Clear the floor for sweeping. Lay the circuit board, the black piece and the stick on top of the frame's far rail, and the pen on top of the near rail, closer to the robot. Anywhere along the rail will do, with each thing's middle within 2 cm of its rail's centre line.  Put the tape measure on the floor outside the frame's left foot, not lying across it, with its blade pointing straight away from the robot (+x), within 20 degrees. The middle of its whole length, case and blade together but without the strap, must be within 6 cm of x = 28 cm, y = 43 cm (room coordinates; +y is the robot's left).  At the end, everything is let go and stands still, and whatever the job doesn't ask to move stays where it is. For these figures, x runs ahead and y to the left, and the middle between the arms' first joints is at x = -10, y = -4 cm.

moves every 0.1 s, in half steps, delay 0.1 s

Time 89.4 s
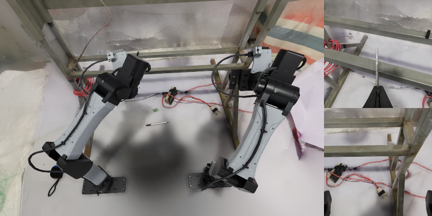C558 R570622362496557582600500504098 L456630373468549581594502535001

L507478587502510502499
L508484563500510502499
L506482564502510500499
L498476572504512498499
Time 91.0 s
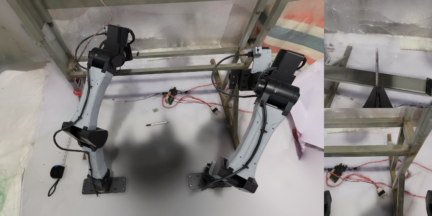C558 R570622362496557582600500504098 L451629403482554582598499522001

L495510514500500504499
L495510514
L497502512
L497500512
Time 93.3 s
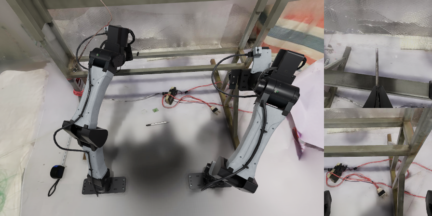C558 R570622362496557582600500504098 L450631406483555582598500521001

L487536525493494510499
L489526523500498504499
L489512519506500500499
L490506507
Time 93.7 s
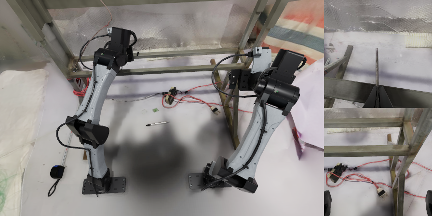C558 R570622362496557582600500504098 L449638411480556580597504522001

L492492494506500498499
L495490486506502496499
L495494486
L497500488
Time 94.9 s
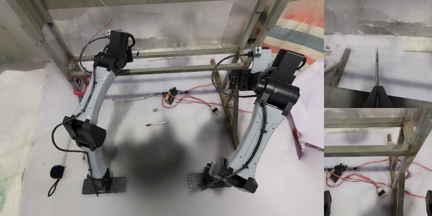C558 R570622362496557582600500504098 L448640413482553582598501521001

L500500500500498500528
L500500500500498502517
hold
hold
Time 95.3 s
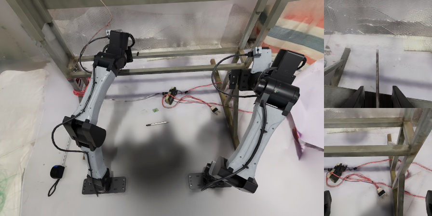C558 R570622362496557582600500504098 L448640413482554582598501521028

hold
hold
hold
L506478494502496504500
L511458485502494506500
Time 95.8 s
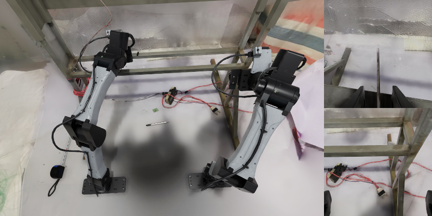C558 R570622362496557582600500504098 L448640412481554582598502522028

L521424453508494502500
L532392426518498497500
L554416429520498495509
L563446442520498495509
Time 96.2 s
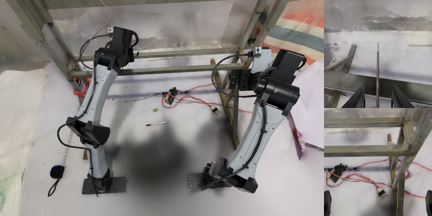C558 R570622362496557582600500504098 L451635407477556580597507523030

L569474450516496495500
L552488461512494495500
L545488450510494495508
L540482436512494493508
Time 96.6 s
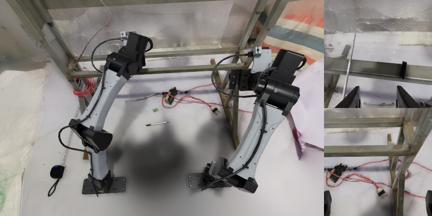C558 R570622362496557582600500504098 L463635401478553582597508521039

L545476420515496489500
L528464435517496489500
L514464431517494487508
L511476420515492487508
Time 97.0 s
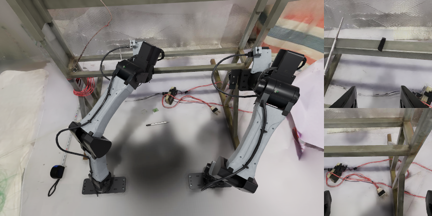C558 R570622362496557582600500504098 L471636392478552583597507521046

L515484407513494487500
L510478428513494487500
L505498440513492487509
L507524446511490489509
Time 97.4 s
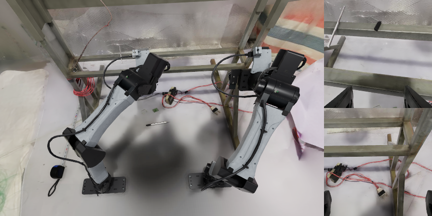C558 R570622362496557582600500504098 L475637381479550584597505522054

L517542441509492490500
L520548457507492490500
L516552473507490490500
L513554485507490490500
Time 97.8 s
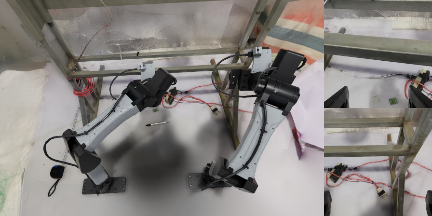C558 R570622362496557582600500504098 L478648375477551583597505524060

L509542486506492492500
L513546491504494494500
L516558495504494496500
L520574497502494498500
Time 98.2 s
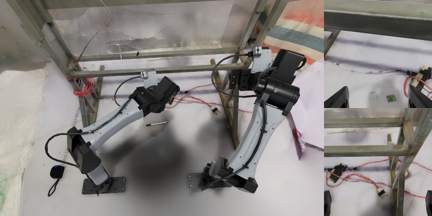C558 R570622362496557582600500504098 L480657374475551582596503528060

L516568497
L516572497500494500500
L516572497500494500500
L518582499500492500500
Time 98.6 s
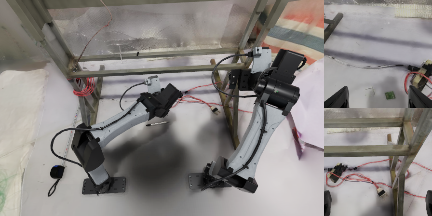C558 R570622362496557582600500504098 L483668375472552581595505530060

L514568497
L512568497502494498500
L512570497504494496500
L512582497502494498500
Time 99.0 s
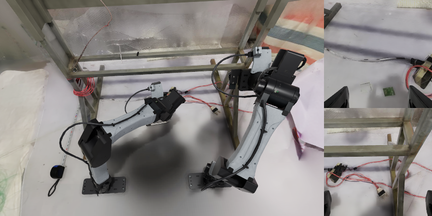C558 R570622362496557582600500504098 L485680376470553579594505533060

L510568493
L508568492
L510568493502496496500
L508582492500494498500
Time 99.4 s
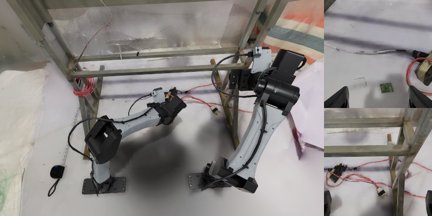C558 R570622362496557582600500504098 L486692377468554578594505535060

L507564490
L504564492
L504564496504496494500
L502576496
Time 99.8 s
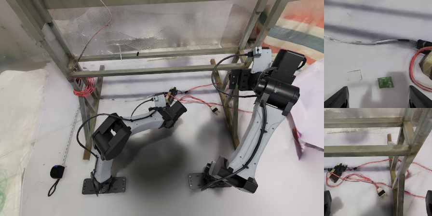C558 R570622362496557582600500504098 L487703378467555577593505537060

L498566492
L494554498500496500500
L494540504
L494538504
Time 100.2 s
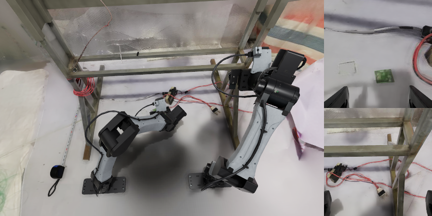C558 R570622362496557582600500504098 L488714378466555576593505538060

L490536503
L486532503
L484526503498498502500
L486522501
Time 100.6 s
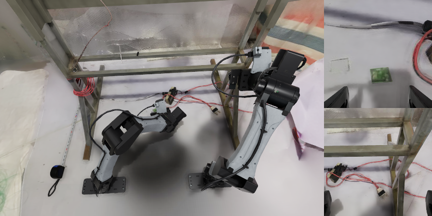C558 R570622362496557582600500504098 L488718380466555577592504538060

L494510502498500496500
L502498504498500492500
L502496502498500492500
L502494502500500494500
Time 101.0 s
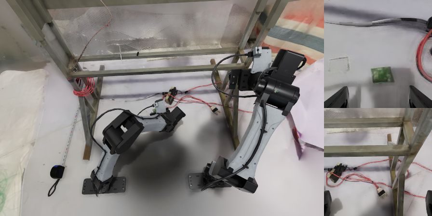C558 R570622362496557582600500504098 L487720380466556576592504538060

L502492502
L502492502
L502492502
L500490502
L500490504
L500492504
L500490502
L500490502
L502490502
L502490502
L502490502
L500494530506498492500
L499496556509496490500
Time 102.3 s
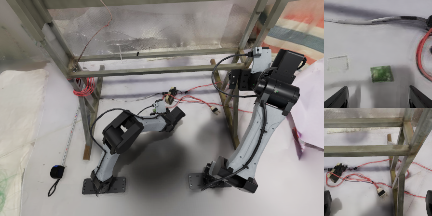C558 R570622362496557582600500504098 L487720380467557576592503538060

L497498550506496492500
L494516540
L498526530502500498500
L501524524
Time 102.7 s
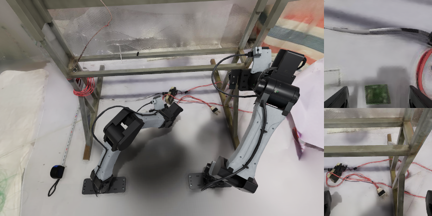C558 R570622362496557582600500504098 L486722387466555576591498541060

L497526516498500502500
L501520510
L504518508
L504514506
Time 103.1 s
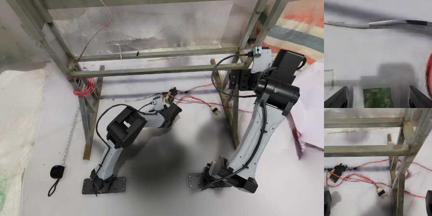C558 R570622362496557582600500504098 L485727389465556575591500542060

L500514504
L498516502500500500500
L496520500
L494516496496500502500
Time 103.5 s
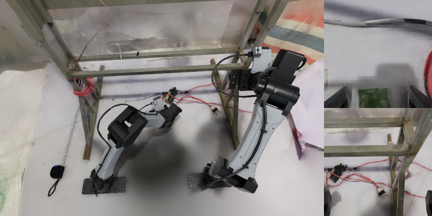C558 R570622362496557582600500504098 L485728390466555576591499541060

L494512494494500504500
L494512494
L498510496
L498510498
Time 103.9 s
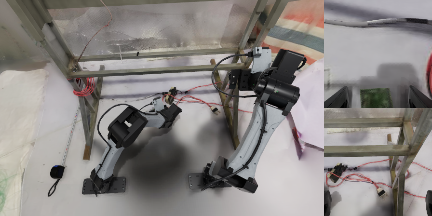C558 R570622362496557582600500504098 L485728389465555576591501542060

L498510498
L498510498
L498510498
L498510498
L498510498
L500510498
L498510498
L500510498
L498510498
L498510498
L500504498498500500460
L500500500500500500460
L500500500500500500460
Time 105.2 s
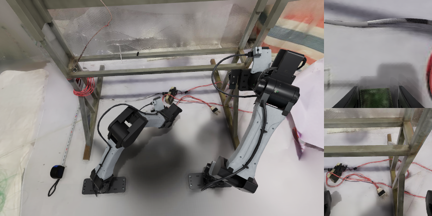C558 R570622362496557582600500504098 L485728389465556575591501542035

L498502498500500500470
L498496498500500500470
L498492498500500500470
L498492498
L500492500
L500492500
L500492500
L500492500
L500492500
L500492500
L500492500
L500492500
L500492500
L500492500
L500492500
L500492500
L506442498506498498490
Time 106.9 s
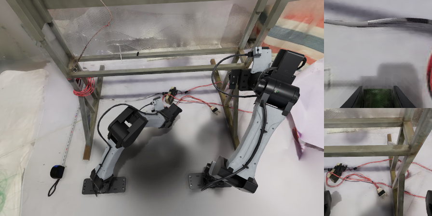C558 R570622362496557582600500504098 L485728389465556575591501542030

L512394499512496495490
L522350493519498491490
L533320490525500487490
L531362492523500489490
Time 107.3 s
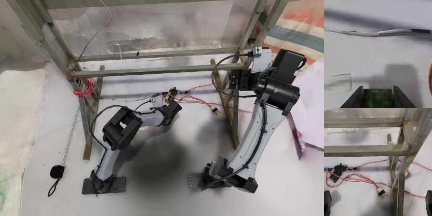C558 R570622362496557582600500504098 L483717387462557573590505542030

L537370480519510491490
L534376466508518496490
L533360456506524498490
L538344458506528494490
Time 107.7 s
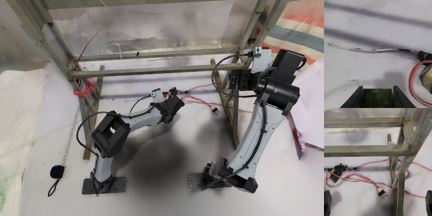C558 R570622362496557582600500504098 L485698382467555577592502538030

L534342464508528492490
L530348464506530494490
L522354465506530496490
L520352467506532496490
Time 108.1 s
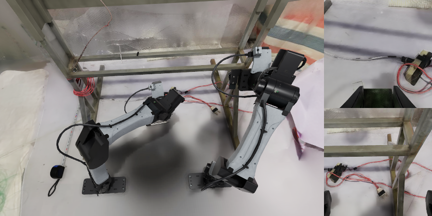C558 R570622362496557582600500504098 L487676376478555580597500526030

L514352473508532496490
L509350476508532496490
L503350484508534498490
L496352494508534498490
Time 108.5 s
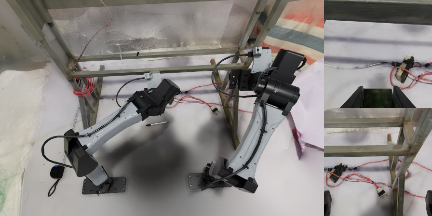C558 R570622362496557582600500504098 L487654371491555583599499512030

L499376526504538502490
L501400554502538506490
L508438575500538508490
L519478585497536510490
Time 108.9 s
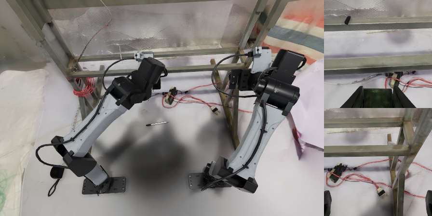C558 R570622362496557582600500504098 L483631375504552585600496498030

L523500587497534512490
L521500587500532508490
L517496581504528504490
L516494575504526502490
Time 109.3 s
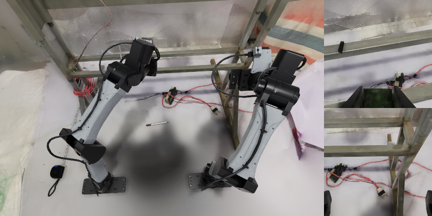C558 R570622362496557582600500504098 L482630389512554583599499486030

L516496563504522502490
L517498553504520500490
L516504543504516502490
L514504539504514500490
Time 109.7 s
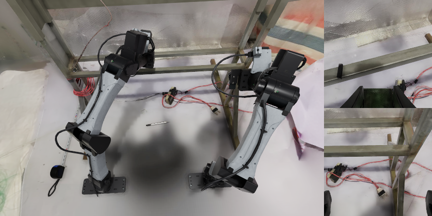C558 R570622362496557582600500504098 L481630398519554582598500478030

L512502535504512500490
L512498535506510500490
L512498533506510498490
L512498533506510498490
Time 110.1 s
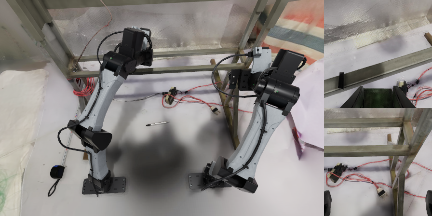C558 R570622362496557582600500504098 L480631402521554582597500474030

L510500533504508500490
L512500529504506500490
L515504521502506500490
L513506515
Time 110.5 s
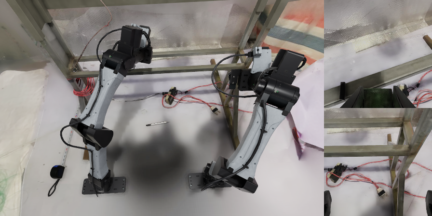C558 R570622362496557582600500504098 L480630405524552582596500472030

L511504515
L509502515
L509504515
L509506515
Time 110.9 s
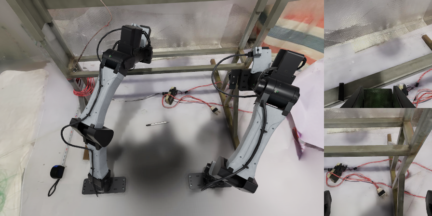C558 R570622362496557582600500504098 L480630405524552582596500471030

L509506515
L509506515
L509506515
L511506515
L511506515
L509506515
L509506515
L518524529
L524538541500502504490
L527552550
L527556548496502506490
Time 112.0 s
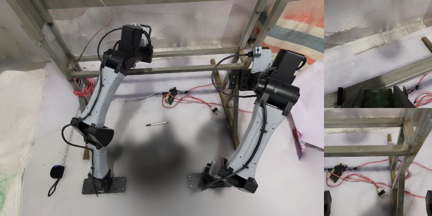C558 R570622362496557582600500504098 L481631407525552582596500471030

L522544537
L516526527
L513524519
L509528513
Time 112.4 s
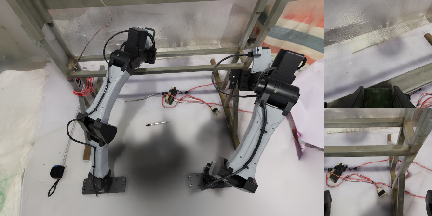C558 R570622362496557582600500504098 L484638412524554581596501471030

L506514506
L502510500504502500490
L502512500
L502516502
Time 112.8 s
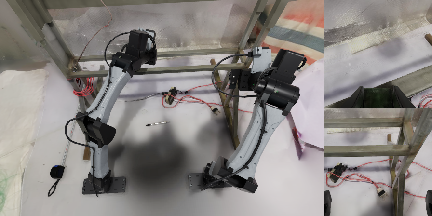C558 R570622362496557582600500504098 L484640413525552582596501471030

L502510504
L502506508498502500490
L502506508
L502504508
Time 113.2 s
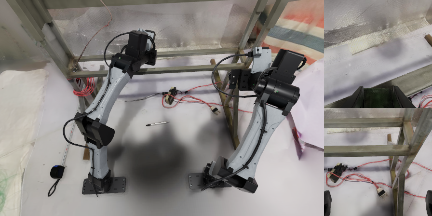C558 R570622362496557582600500504098 L484640413525552582596501471030

L505504510
L505504510
L505504510
L505504510
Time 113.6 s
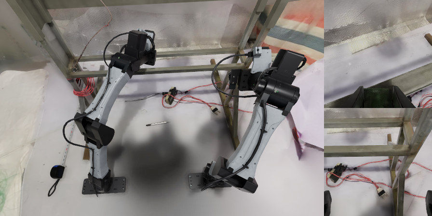C558 R570622362496557582600500504098 L483640412525552582596500471030

L505504510
L505504510
L505504510
L505504510
L505504510
L506504508
L506504506
L506504506
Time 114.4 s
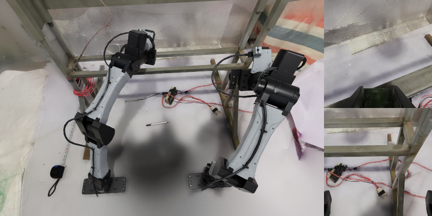C558 R570622362496557582600500504098 L483640413525552582596500471030

L506504506
L504504504
L504506504
L504506504
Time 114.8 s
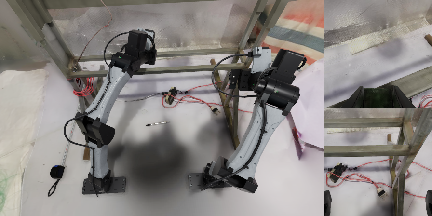C558 R570622362496557582600500504098 L484640413525552582596500471030

L504506504
L504506504
L504506504
L504506504
L504506504
L502502502500500500522
L498500500500500500522
L500500500500500500518
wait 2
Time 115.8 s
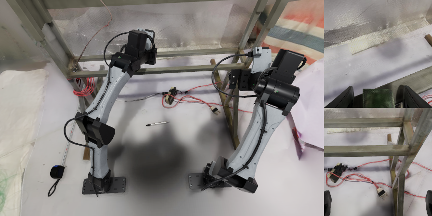C558 R570622362496557582600500504098 L484640413525552582596500471050

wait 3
L498488494498498502500
L497476488494498504500
L488438459500498500500
L482406435508498496500
L487422413508506496500
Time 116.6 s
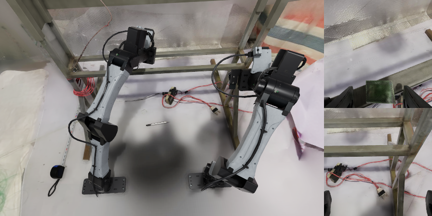C558 R570622362496557582600500504098 L482638410524557579596501471050

L490430399508512494500
L497444386504520496500
L507462408502520498500
L513494417498522502494
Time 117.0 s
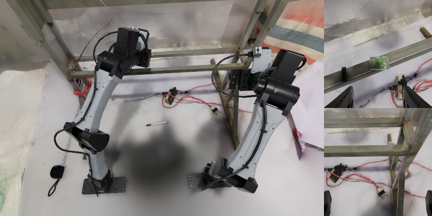C558 R570622362496557582600500504098 L478629397527555579595501467050

L513520413492526506494
L511526404492528506500
L508520402496532502500
L504522402498534502500
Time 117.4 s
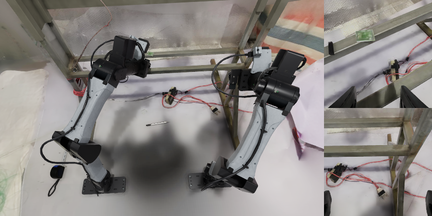C558 R570622362496557582600500504098 L478634386533561572591501458045

L501528408498534502500
L498546424498536502493
L498562438498536502493
L493570446496536502500
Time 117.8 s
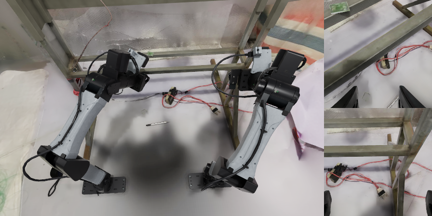C558 R570622362496557582600500504098 L478640374543563564583500444040

L493574456498534502500
L494574464500536500500
L494576466500536500500
L496578470500534500500
